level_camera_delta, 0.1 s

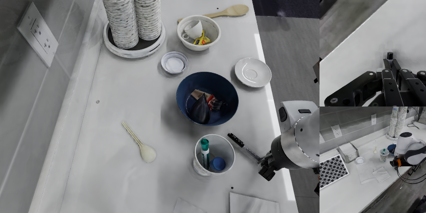R 278 554 115, 2 100 3, -69 3 -72, 9. Camera 573, 0 89 45, 100 0 0

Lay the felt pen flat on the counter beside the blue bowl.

R500501497497501502518
